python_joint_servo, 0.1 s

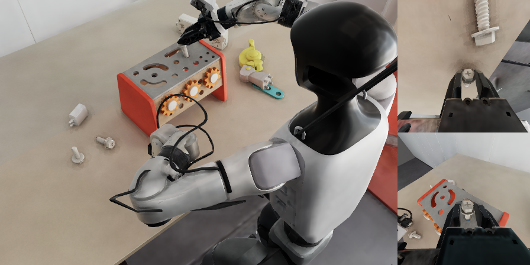R joints -99 -39 71 37 92 37 14, 433 28 204, 50 69 -52, 75 -65 -14, 23. L joints -47 81 -59 -40 2 74 -71, 181 247 19, -5 13 -99, -97 -26 2, 23. Camera -220 415 780, 52 -35 -78, -55 -83 0
right.servo_j([-1.735, -0.675, 1.233, 0.652, 1.610, 0.644, 0.248])
right.gripper.move(0.023)
left.servo_j([-0.826, 1.416, -1.031, -0.701, 0.039, 1.289, -1.234])
left.gripper.move(0.023)

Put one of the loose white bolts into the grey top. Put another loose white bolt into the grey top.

right.servo_j([-1.728, -0.660, 1.242, 0.669, 1.598, 0.634, 0.257])
right.gripper.move(0.006)
left.gripper.move(0.005)
